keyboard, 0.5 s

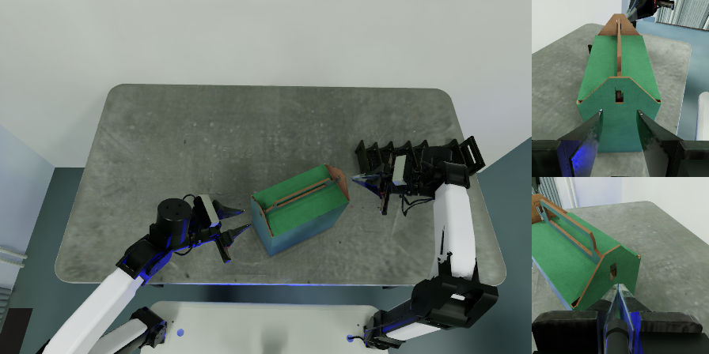R 245 709 343, -85 44 29, 32 0 95, 0. L -44 701 231, 81 44 39, 43 0 -90, 34. Camera 959, 1 90 44, 100 -2 0

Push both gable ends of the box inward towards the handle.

R> a19 f4 s5 L> d18 f1 w10
